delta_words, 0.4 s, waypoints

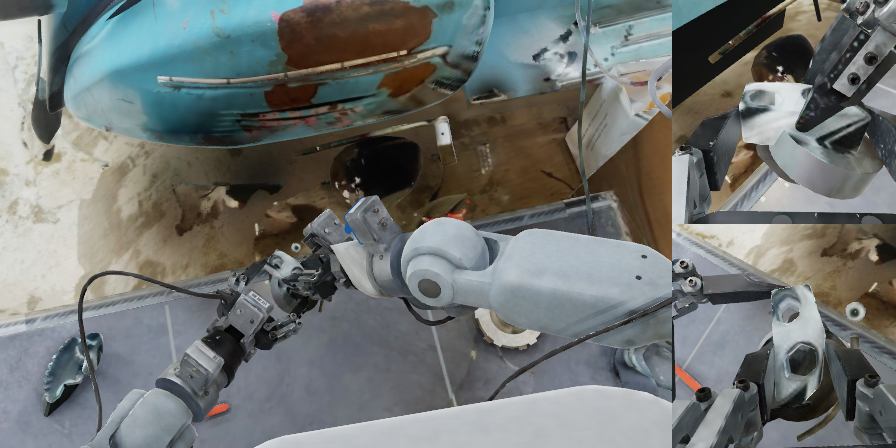R -58 1047 273, -61 78 16, 60 31 74, 33. L -67 1050 270, 50 43 75, 80 9 -59, 73. Camera 1191, 0 95 31, 100 0 0

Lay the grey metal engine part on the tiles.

R near 1 tipaway 0 open 15 L left 1 down 2 near 1 tipaway 0 close 41
